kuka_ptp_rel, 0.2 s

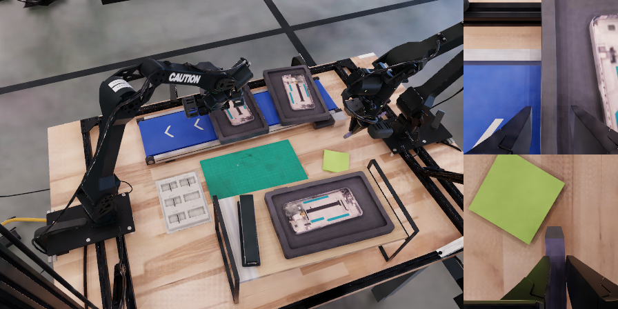R joints -3 57 34 -52 0 -3, 12 -277 95, 1 25 -97, 100 0 1, 9. L joints 23 119 84 -41 -32 -62, 249 89 82, 57 0 -82, -1 -100 -1, 23. Camera -526 279 894, 57 -19 -80, -32 -95 0

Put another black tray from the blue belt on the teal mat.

R: GRIP(0.0)
L: PTP_REL {A1 0.02, A2 0.77, A3 -1.10, A4 1.90, A5 0.01, A6 0.04}
L: GRIP(24.0)
